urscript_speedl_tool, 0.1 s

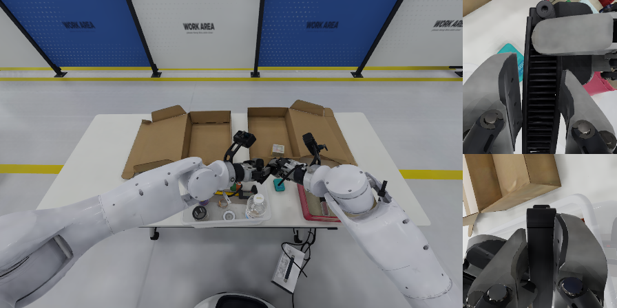R 134 515 319, -51 56 65, 59 78 -21, 17. L 105 513 302, 80 45 39, 59 -48 -65, 24. Camera 682, -1 82 58, 100 1 0

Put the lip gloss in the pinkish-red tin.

speedl(in_tool([0.000, 0.000, 0.000, 0.00, 0.00, 0.00]), a=5) # right
rq_move(233) # right
speedl(in_tool([0.000, 0.000, 0.000, 0.00, 0.00, 0.00]), a=5) # left
rq_move(168) # left
